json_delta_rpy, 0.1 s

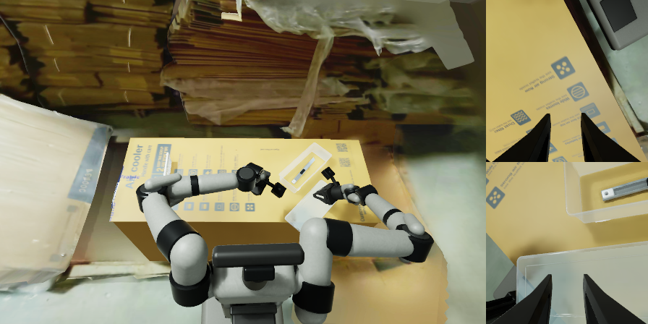R 407 -314 122, 32 59 -74, 62 -72 -31, 26. L 373 -44 221, 3 -6 -100, -86 51 -5, 26. Camera -155 47 1221, 55 -3 -83, -2 -100 2

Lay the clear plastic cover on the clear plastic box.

{"right": {"position": {"x": -7.8, "y": -0.1, "z": -4.1}, "rotation": {"roll": 3.1, "pitch": 0.7, "yaw": -2.3}, "grip": 0.30}, "left": {"position": {"x": 0.4, "y": 0.5, "z": 0.5}, "rotation": {"roll": 0.0, "pitch": -0.1, "yaw": 0.1}, "grip": 0.30}}
